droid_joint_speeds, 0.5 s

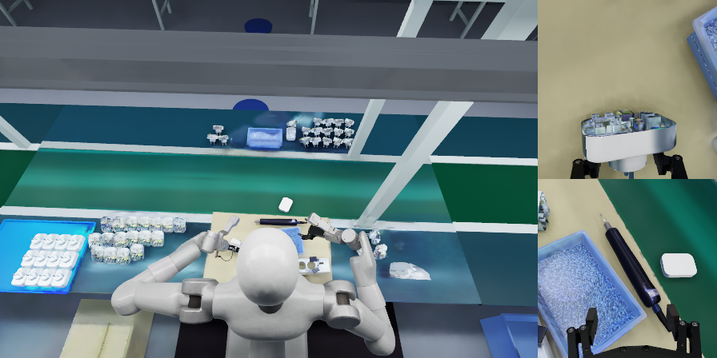R joints -15 39 9 -123 3 31 62, 367 -161 179, 43 67 -61, 89 -43 17, 71. L joints -17 62 49 -118 -97 49 33, 303 169 31, 20 -32 -93, -36 -90 24, 53. Camera -134 7 1383, 54 1 -84, 3 -100 1

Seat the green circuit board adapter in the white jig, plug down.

[0.00, 0.00, 0.00, 0.00, 0.00, 0.00, 0.00, 0.00, 0.00, 0.00, 0.01, 0.00, -0.02, -0.01, 0.02, 0.72]
